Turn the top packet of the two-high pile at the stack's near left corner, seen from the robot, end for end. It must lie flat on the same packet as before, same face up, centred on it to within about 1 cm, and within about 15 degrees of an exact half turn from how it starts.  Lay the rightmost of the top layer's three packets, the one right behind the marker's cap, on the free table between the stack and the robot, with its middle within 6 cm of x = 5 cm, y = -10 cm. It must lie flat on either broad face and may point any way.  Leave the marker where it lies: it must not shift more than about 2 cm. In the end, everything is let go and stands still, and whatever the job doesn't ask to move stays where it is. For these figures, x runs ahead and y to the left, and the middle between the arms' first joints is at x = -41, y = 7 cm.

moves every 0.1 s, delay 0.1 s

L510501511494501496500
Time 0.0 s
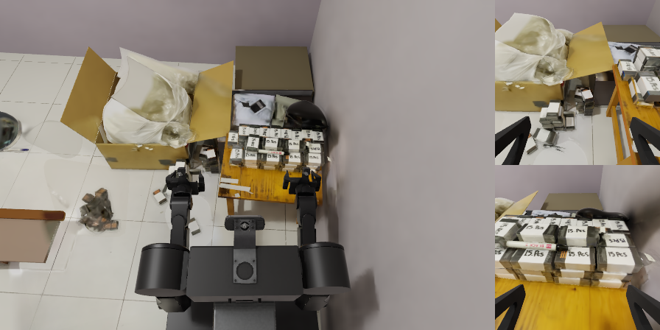C560 R555768403501533594600501499098e565782286 L441769403501534594600499499099e430783287

L520501521488501492500
L529496532488502490493
L534497533488503489494
L521501521492502493500
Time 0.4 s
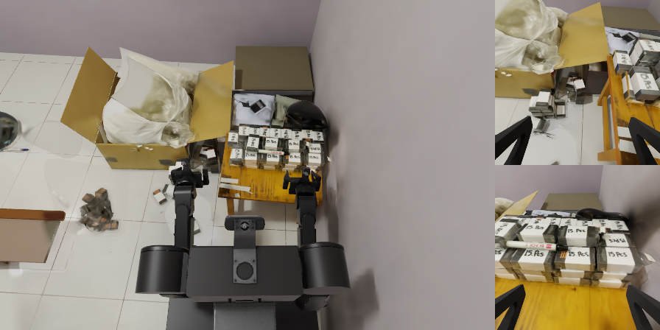C560 R555768403501533594600501499098e565782286 L447771409505550587600491499094e434783298

L521503520492502495500e505495531
L526507522487503494500e504492537
L524501523492504496500
L522498524493503496493
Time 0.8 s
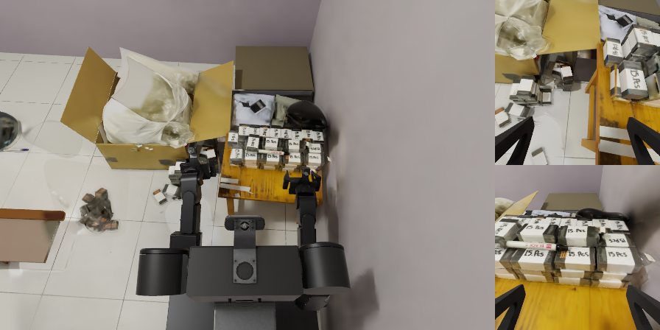C560 R555768403501533594600501499098e565782286 L454773417511561578599483499093e437781311

L528507522487504495493
L528505522489504496500e504488536
L527501524491504497500e501485537
L526509523488505500500
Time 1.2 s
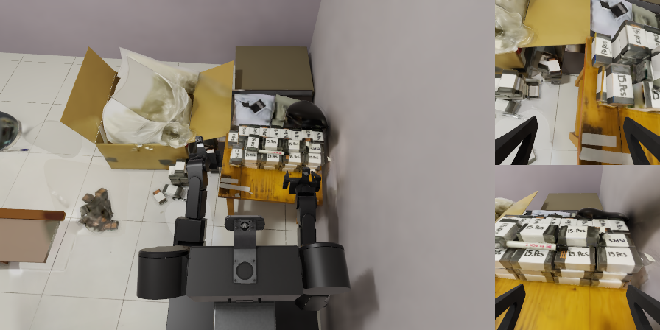C560 R555768403501533594600501499098e565782286 L463775425518571568597477498085e439777324

L517508521490503500500
L523506521491504499494
L530511521488505498494e504479535
L528509519489504498500e501479533
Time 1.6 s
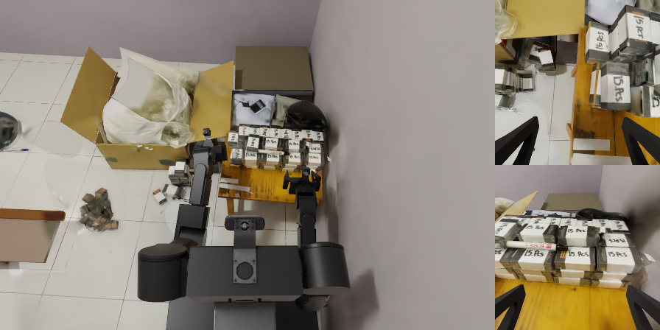C560 R555768403501533594600501499098e565782286 L470779432521580556597476498081e440771335

L522509520490504502500
L521513519489503500500
L525514518489504499500
L520505510494503499500e502482521
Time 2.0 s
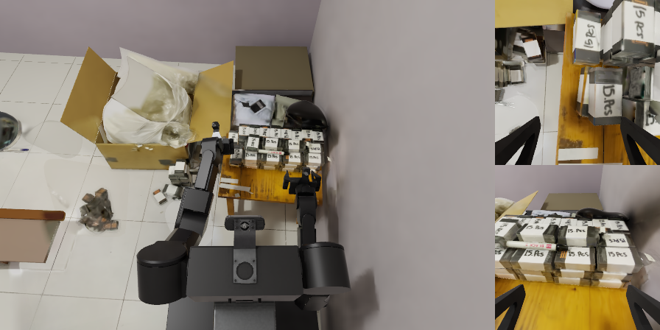C560 R555768403501533594600501499098e565782286 L477784440523587543597476498079e442763347

L516505508495502500493e497483518
L508507510496503502493
L504505512495501501500
L505503509496501501500
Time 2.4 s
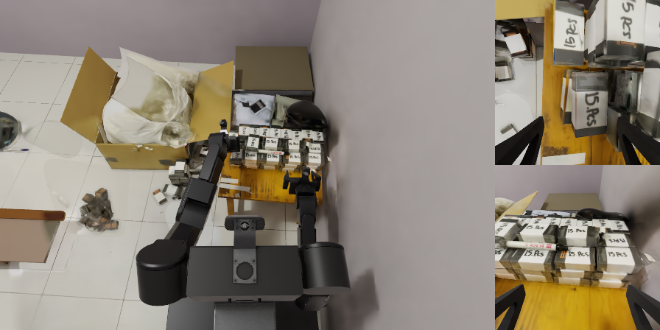C560 R555768403501533594600501499098e565782286 L483787443525590535597474496072e443757354

L509502507497501500500
L513501506497502499500e501485514
L515499505497502499500e500483514
L505499507498502503500
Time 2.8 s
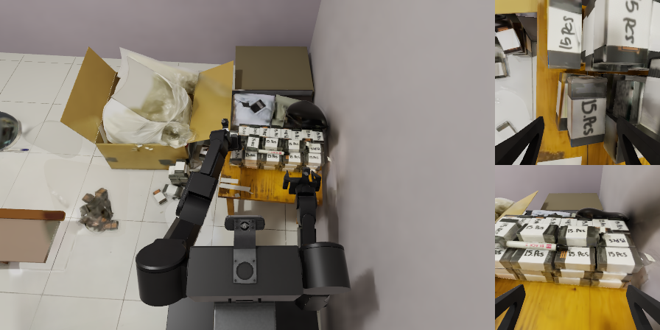C560 R555768403501533594600501499098e565782286 L486789445527592530596473496072e444753358

L503500508
L503501505
L505498502
L506496501e500494505
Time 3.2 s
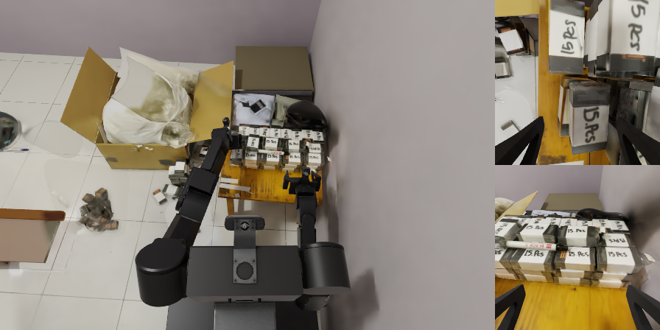C560 R555768403501533594600501499098e565782286 L485790447524593528597476497072e444749361

L507494502
L501494503
L498494505
L499496503
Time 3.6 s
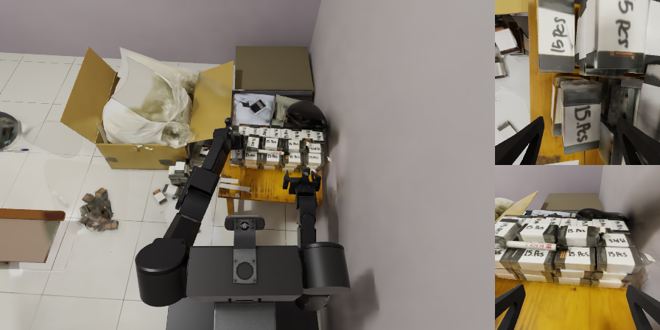C560 R555768403501533594600501499098e565782286 L488790446526592528597474496072e444749362

L499498501
hold
hold
L503507505497501500500
L506515510495501500500
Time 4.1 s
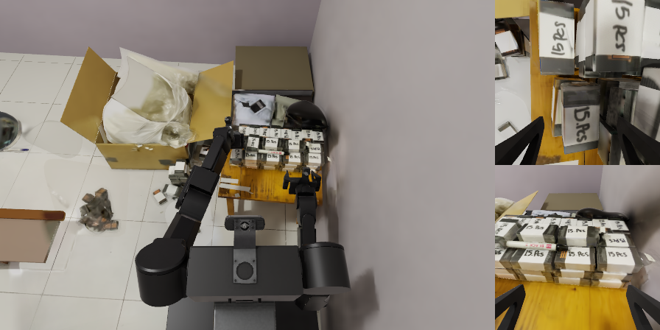C560 R555768403501533594600501499098e565782286 L488789447526592528597475495072e444747363

L506517507495500500500
L511516498496501499500
L511516495
L508516496
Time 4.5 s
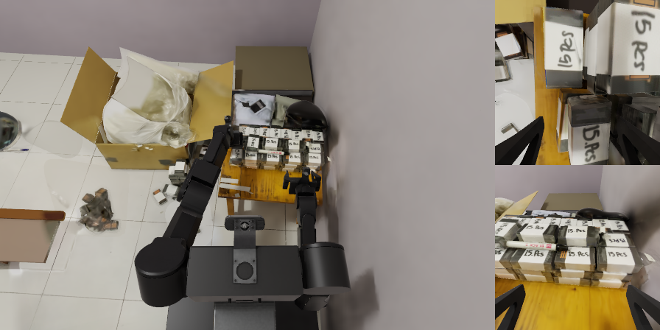C560 R555768403501533594600501499098e565782286 L487794451524594526597476496072e446742367

L510512498
L512509499
L511508497499501500500
L509509495
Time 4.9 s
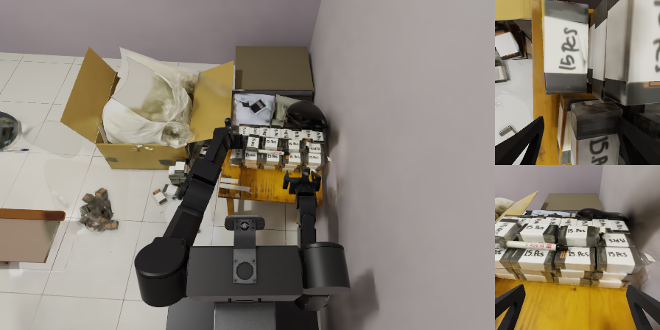C560 R555768403501533594600501499098e565782286 L487798452524593526597476496072e447740367

L509508494499501504500
L508509494499500507500
L510508493499501506486e509493504
L510508493498501503486e506493504
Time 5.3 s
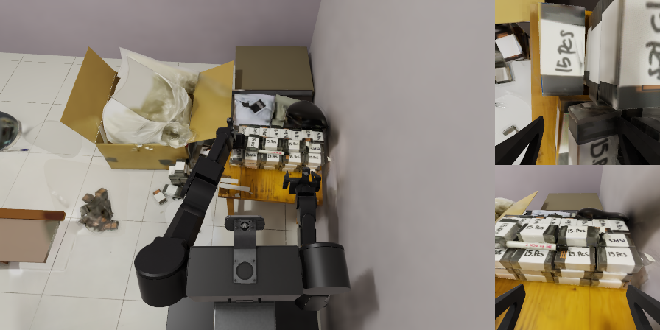C560 R555768403501533594600501499098e565782286 L489798452520594527598480497069e449739368

L502508495498502504469
L500506496498500502477
L502505496499500501488
L503505496
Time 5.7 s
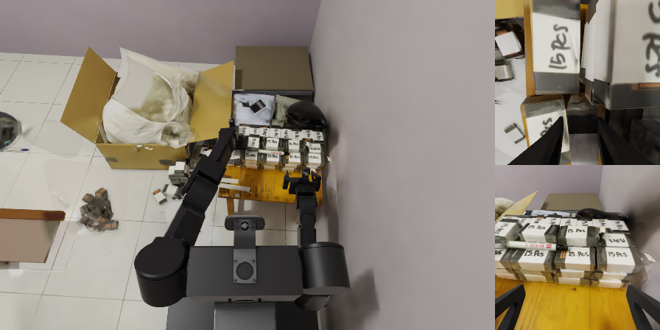C560 R555768403501533594600501499098e565782286 L489799451518595526598482496033e450737369

L504504497
L505503497
L500491496
L496478495499501502500
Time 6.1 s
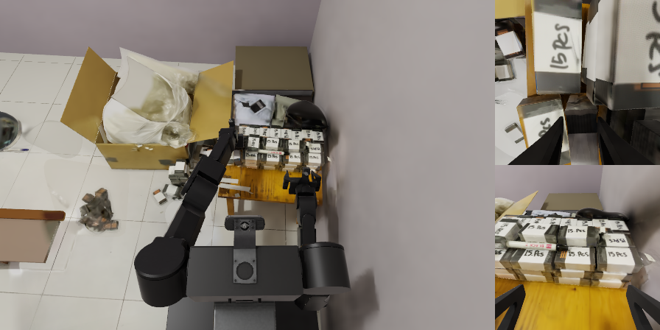C560 R555768403501533594600501499098e565782286 L489799451517596524599483497033e449737369

L494472488504501503500
L489475481506500506500
L494483474506502505500
L502488482504503502500
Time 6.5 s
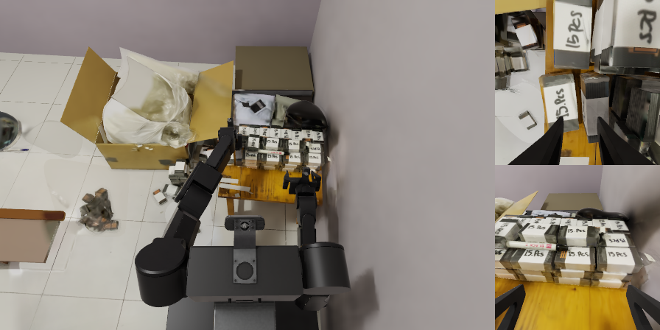C560 R555768403501533594600501499098e565782286 L486791444509597525600491498033e444744365

L502487487504502501500
L497491486503500503500e483504496
L496497483503501502500e481504495
L495500484502502503500
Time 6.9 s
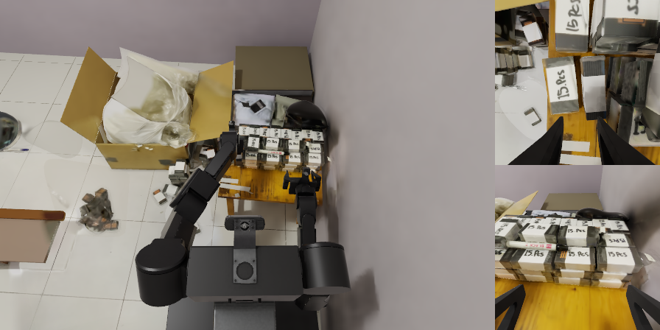C560 R555768403501533594600501499098e565782286 L486787438505596529600496497033e440748362

L498499487
L501498490501501501500
L499498491501500501500
L497499491501500502500e488496501
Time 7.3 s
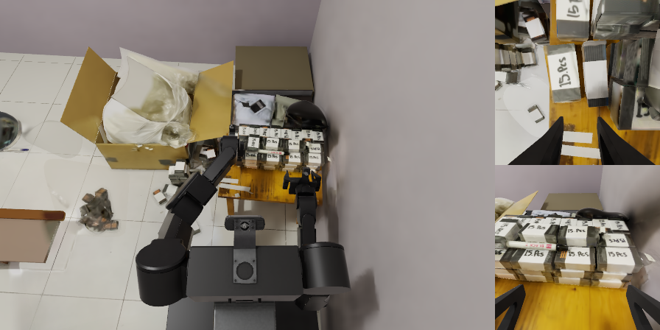C560 R555768403501533594600501499098e565782286 L486786434503596529600498496033e436749360

L496500491e486495502
L495498493502502502500
L498492499
L500495500
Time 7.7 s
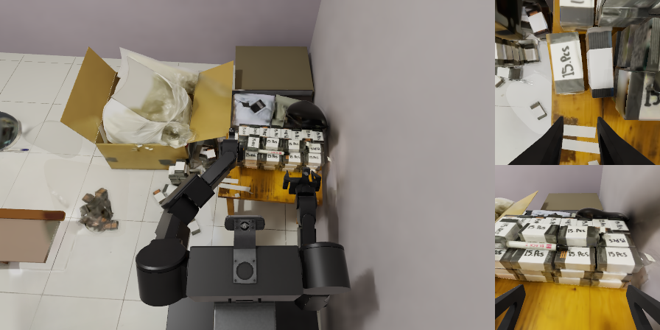C560 R555768403501533594600501499098e565782286 L485787430501596530600500496033e433749360

L499497500
L498498500
L498498500
L498498500
L498499500
hold
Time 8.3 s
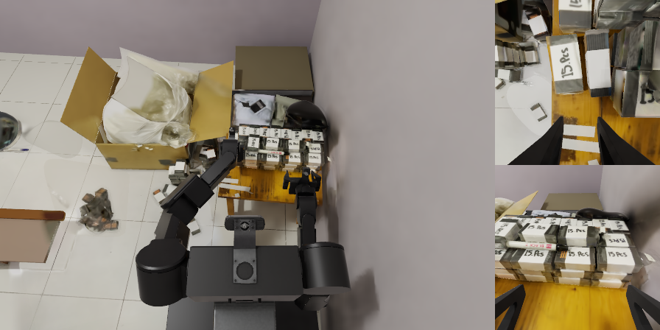C560 R555768403501533594600501499098e565782286 L485786430502595531600500495033e433749360

hold
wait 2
L503503506500499495490
L506506511499498489490
L507511513498496486483
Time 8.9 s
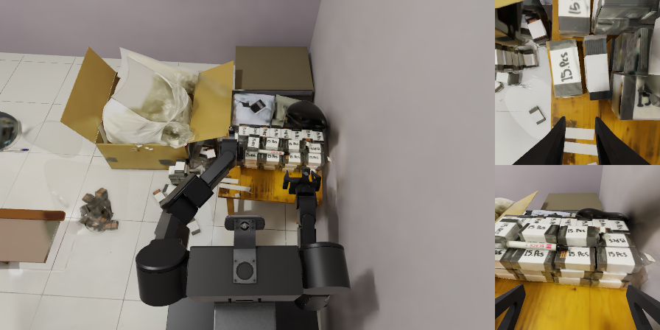C560 R555768403501533594600501499098e565782286 L485786432505594533600496495026e433749360

L508516513497496486489
L515520510496498485490e510503500
L515523512497497486500e511501501
L512523513497498490500
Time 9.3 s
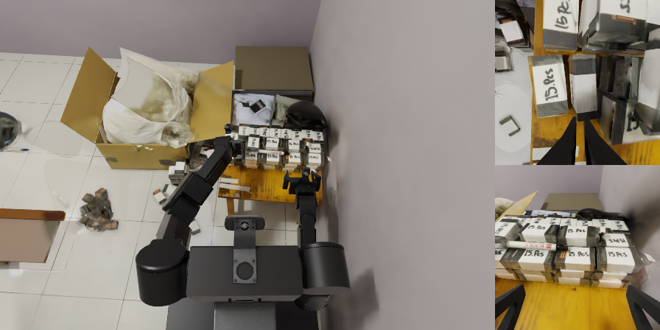C560 R555768403501533594600501499098e565782286 L488790438523591533597476499005e434750360

L515522510497499491500
L512513507498499495500
L508507502498499498500
L507503502
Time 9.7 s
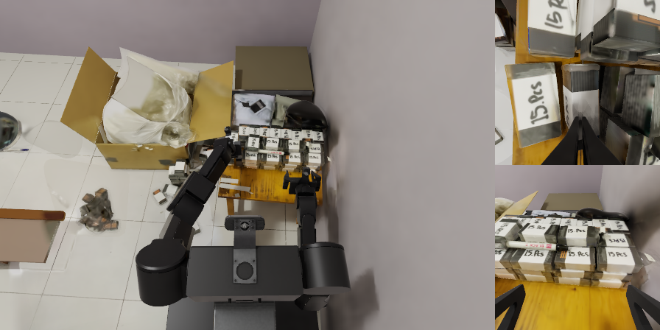C560 R555768403501533594600501499098e565782286 L490798442530590532595468500003e437750360

L508505500
L507505494
L507505488
L506504479
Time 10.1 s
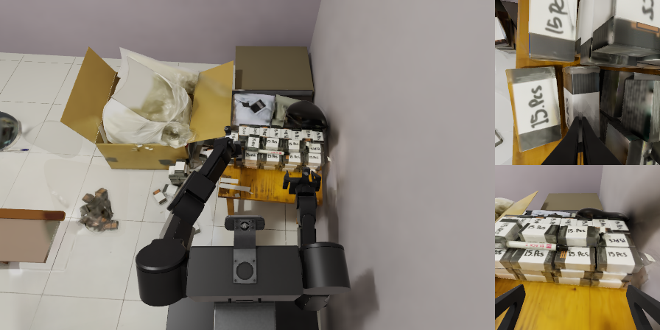C560 R555768403501533594600501499098e565782286 L490798442530590532595468501003e437750359

L506504471
L501503470
L501503470
L502503470
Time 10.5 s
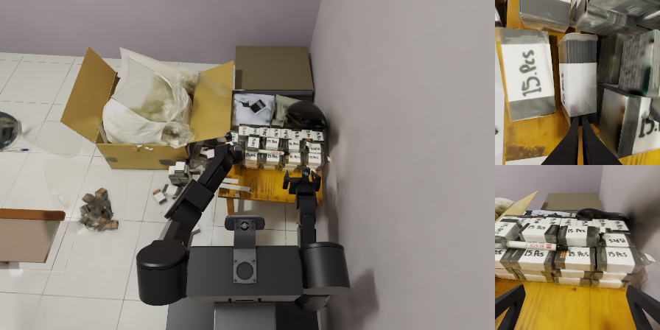C560 R555768403501533594600501499098e565782286 L492798432531590531594467501003e434756354

L503501470
L503500471
L502500472
L502501482
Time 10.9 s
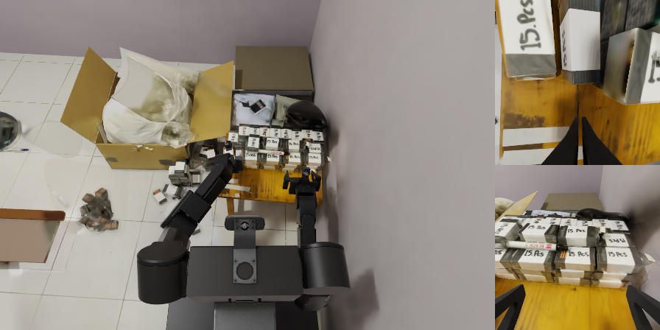C560 R555768403501533594600501499098e565782286 L492798421531590531594467501003e431762347

L502500485
L501500485
L501502487
L501496493498501505500
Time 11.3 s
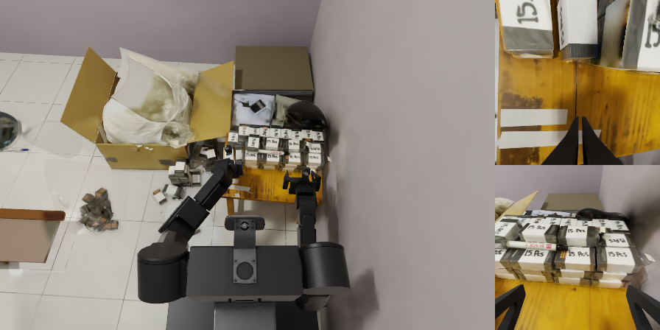C560 R555768403501533594600501499098e565782286 L492798416532589531594466501003e429764344

L499487499498501510500
L503482506498502513522
L502483511498502516522e506465540
L503492511496502518540e511461541
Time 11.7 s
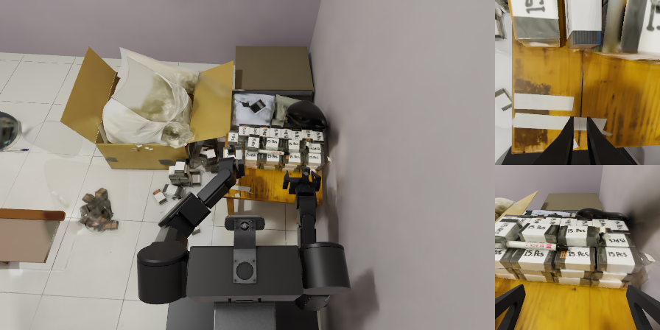C560 R555768403501533594600501499098e565782286 L491794414518595526598481501018e430759349

L500499510494502520540
L498503508496499512528
L506502503499500503509
L506501500
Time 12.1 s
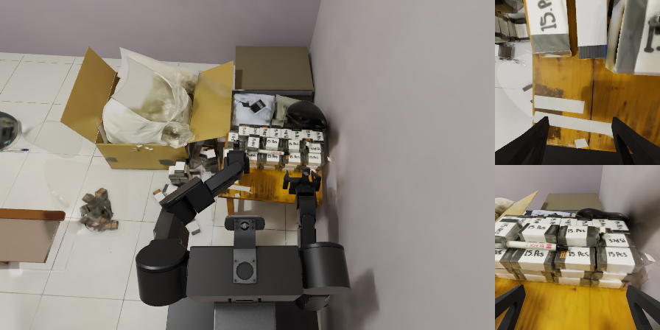C560 R555768403501533594600501499098e565782286 L490793417499598521600500500063e433748360

L504502499e503496503
L504501499e503496503
L503499501
L502497504
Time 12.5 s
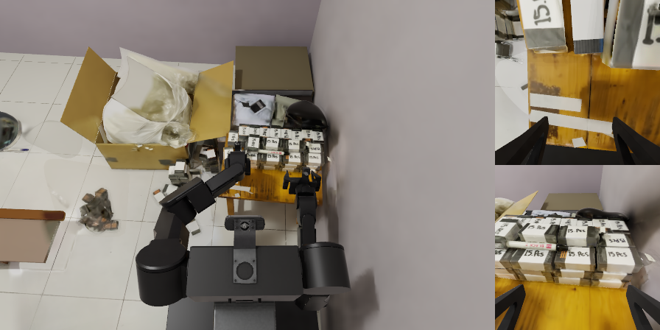C560 R555768403501533594600501499098e565782286 L491794416500598520600500500063e434748361

L502498502
L503498501
L503499500
L502500500
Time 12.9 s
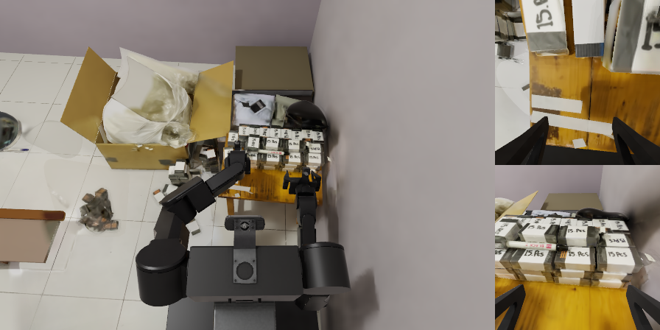C560 R555768403501533594600501499098e565782286 L491794417499598521600501500063e434748361

hold
hold
hold
L499497508502501494482
L497495517504503488482
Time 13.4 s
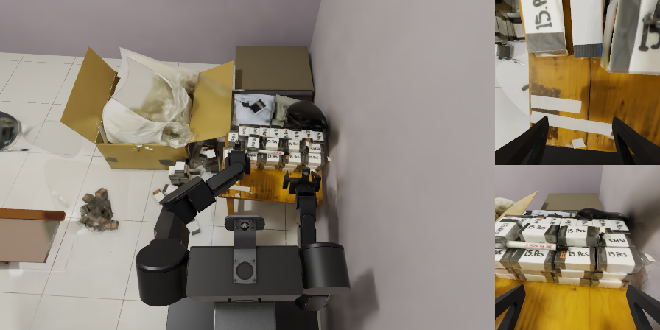C560 R555768403501533594600501499098e565782286 L492793418501598522600499499059e434748361

L492496521504502486472
L485502521504500487482e480503493
L485506525503500487476e484501495
L483506533504500490486
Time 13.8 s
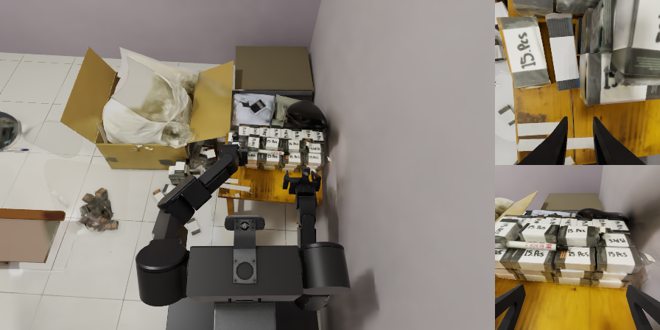C560 R555768403501533594600501499098e565782286 L494789427523593530597479492021e430748360

L485507522501498493493
L488507523500498496500
L496504530502500494500
L493503524501498497500
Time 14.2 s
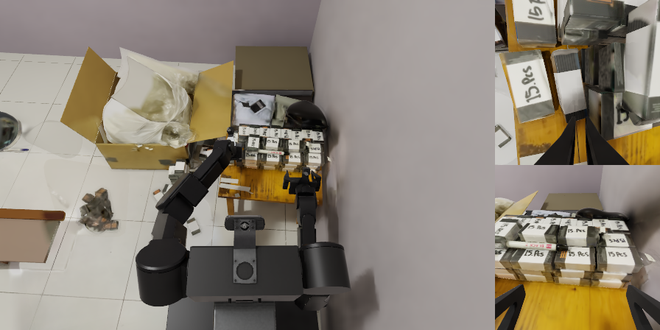C560 R555768403501533594600501499098e565782286 L491791437533588533594469489010e429748360

L497505518500498498496
L501508518501500497500
L500507520500499497500
L497504513500498499505
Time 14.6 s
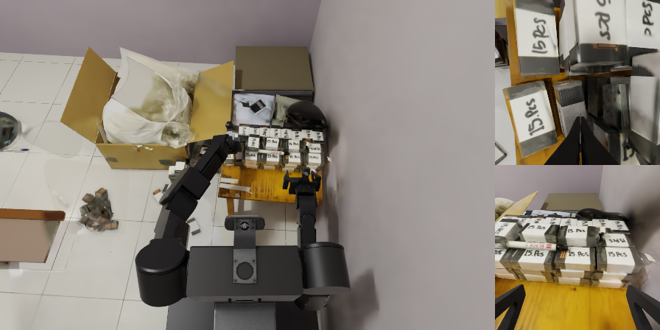C560 R555768403501533594600501499098e565782286 L492792446537586536593465488001e433744363

L497505509
L501506509500500499500
L501504510
L499503509
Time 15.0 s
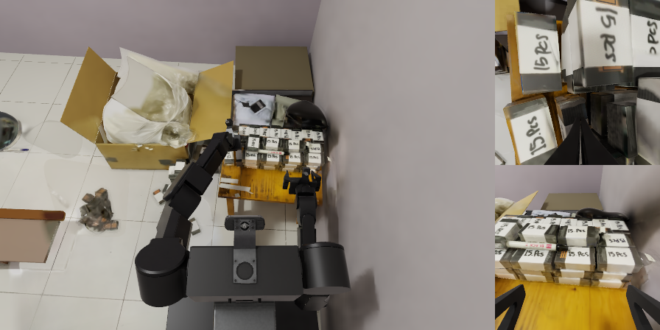C560 R555768403501533594600501499098e565782286 L492793451537585537593465487001e436741366

L499503508
L500504506499499499500
L501503506
L500504506500500499500
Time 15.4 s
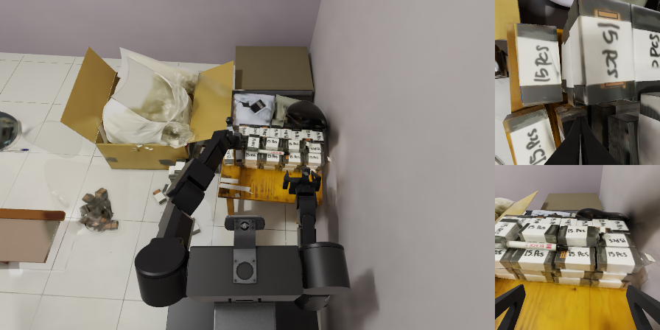C560 R555768403501533594600501499098e565782286 L492794454538585537593464488001e439738368

L499502504
L498502501
hold
hold
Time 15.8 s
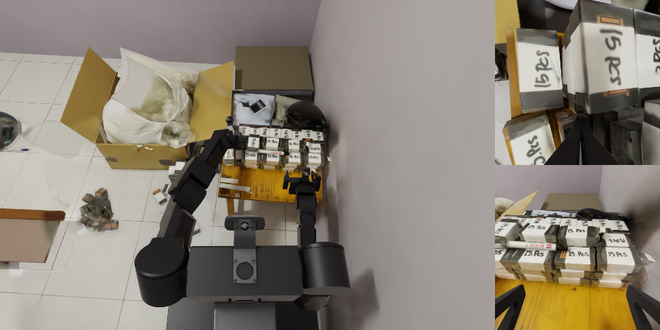C560 R555768403501533594600501499098e565782286 L492795455538585537593464487001e440737369

hold
hold
hold
hold
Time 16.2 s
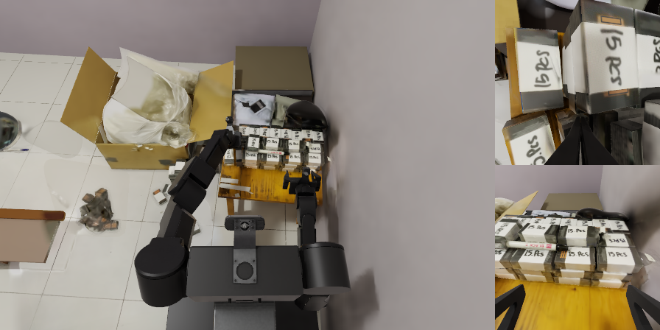C560 R555768403501533594600501499098e565782286 L492795455538585537592464488001e440736369

L496505504501501499500
L493509508502503499500
L491511507
L493512503498498502500
L496514498498499501500
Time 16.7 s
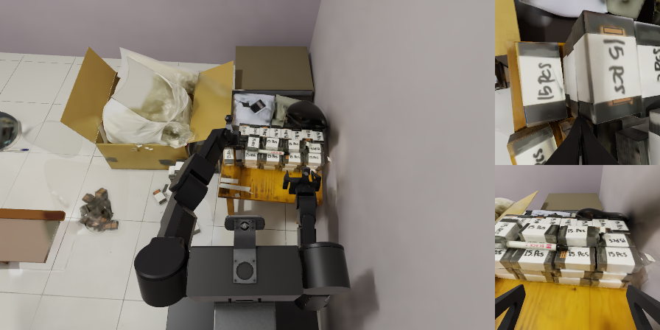C560 R555768403501533594600501499098e565782286 L491795458541582539591463483001e442733371

L497515496
L496517493496499501500
L497518489495500502500
L498518482494502502500
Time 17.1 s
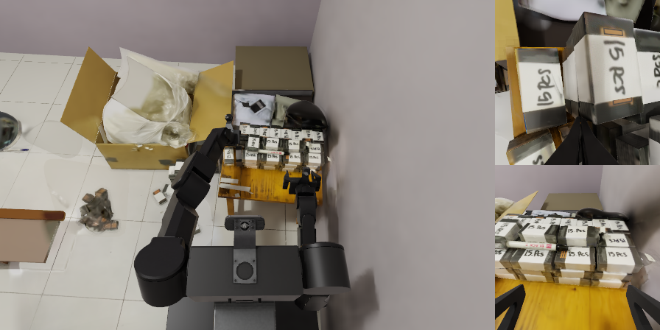C560 R555768403501533594600501499098e565782286 L492795460542582539591462483001e444732372

L499518475492503503500
L500516471493504502500
L496511473495504502500
L493511474496504502500
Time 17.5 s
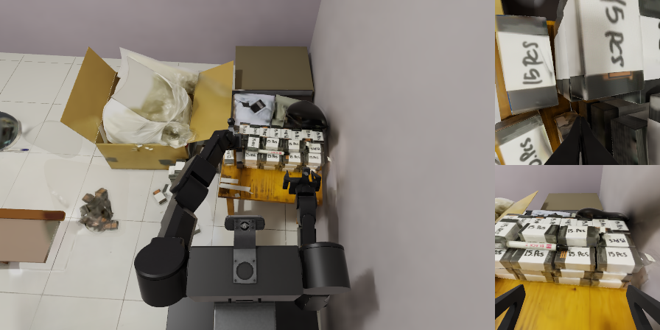C560 R555768403501533594600501499098e565782286 L494797452542586531591462483001e441736370

L495511473495504502500
L496511473495503502500
L496510472495503502500
L495510475496503502500
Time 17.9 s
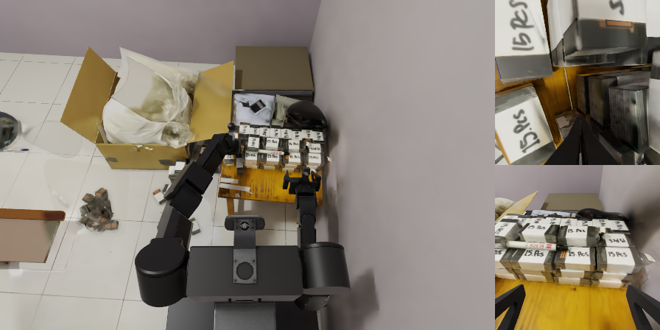C560 R555768403501533594600501499098e565782286 L493798444542588524591461482001e436741366

L495509479497502502500
L494502486498500503500
L494495491
L494490495501499504500
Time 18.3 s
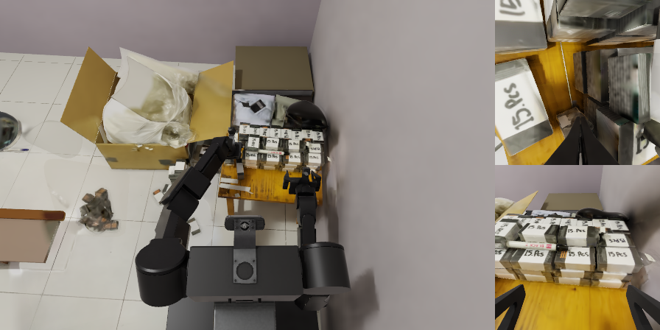C560 R555768403501533594600501499098e565782286 L493798438541589519591462483001e433745363

L494488497502498505500
L496491487502497509518
L496494479501494515518
L501499473500496514533
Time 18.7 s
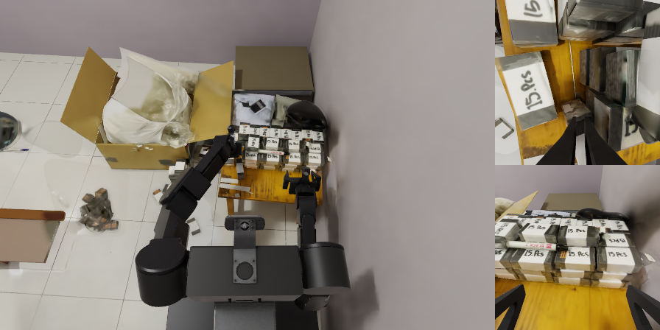C560 R555768403501533594600501499098e565782286 L491793437529593523596472490012e432745363

L505502474499499512525
L504503478499499510514
L504503486500500506500
L506502487500501504523
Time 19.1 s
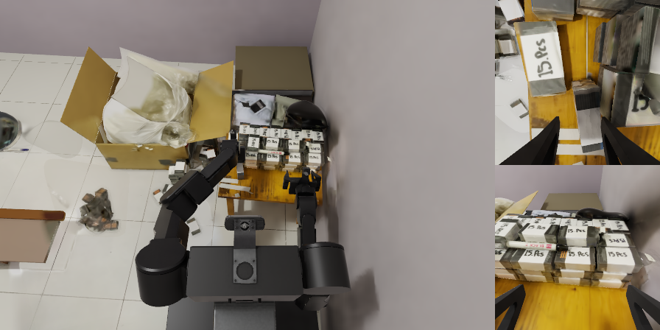C560 R555768403501533594600501499098e565782286 L490792430513597523599488497041e433745363

L505503486499499505523e501493505
L507502486499500505513e502491507
L503498490500502506500
L500495494501499505500
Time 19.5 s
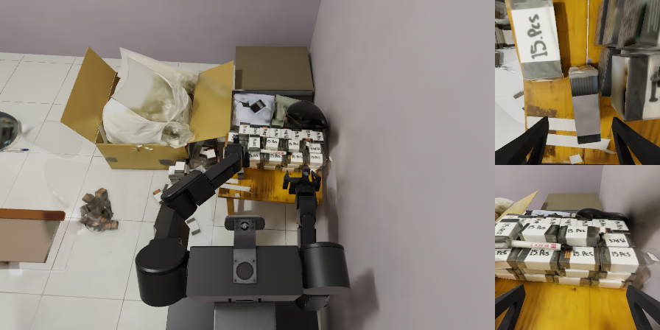C560 R555768403501533594600501499098e565782286 L491794425506598520600494499063e434743365

L501497493501499506500
L503498493501501504500e501488508
L506497496e500489507
L500494501502502502500
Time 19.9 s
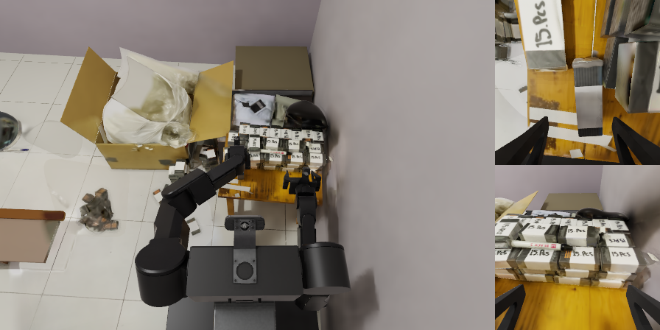C560 R555768403501533594600501499098e565782286 L492794422501598519600499502063e435741366

L497498501
L497500500
L497499500
L497499500
L497500500
